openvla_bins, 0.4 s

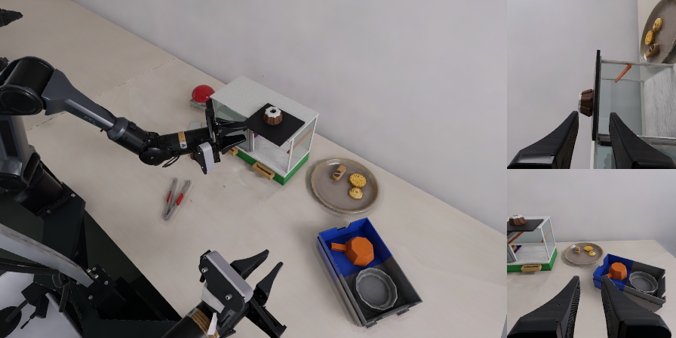R 26 158 466, 67 -41 62, 73 54 -42, 23. L -34 -92 712, 96 -21 19, 0 66 75, 35. Camera 698, 0 -63 -78

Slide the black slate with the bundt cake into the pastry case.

131 134 126 129 131 136 61 134 133 126 135 129 129 90
